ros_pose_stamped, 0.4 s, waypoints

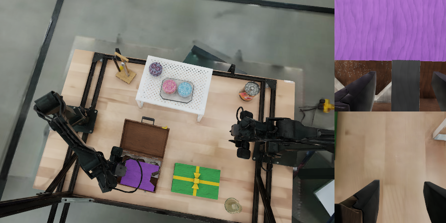R -1 -244 218, 0 46 -89, 100 0 0, 33. L -209 216 60, -2 -31 -95, -100 6 0, 42. Camera -198 -5 1147, 27 4 -96, 16 -99 0
right_pose: {position: {x: -0.0010, y: -0.2439, z: 0.2177}, orientation: {x: -0.688, y: -0.685, z: -0.169, w: 0.169}}
right_gripper: {position: 0.0335}
left_pose: {position: {x: -0.2094, y: 0.2159, z: 0.0604}, orientation: {x: 0.675, y: -0.721, z: 0.106, w: 0.115}}
left_gripper: {position: 0.0418}

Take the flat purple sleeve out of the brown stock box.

right_pose: {position: {x: -0.0010, y: -0.2438, z: 0.2179}, orientation: {x: -0.688, y: -0.685, z: -0.169, w: 0.169}}
right_gripper: {position: 0.0337}
left_pose: {position: {x: -0.2093, y: 0.2165, z: 0.0594}, orientation: {x: 0.675, y: -0.721, z: 0.106, w: 0.113}}
left_gripper: {position: 0.0000}
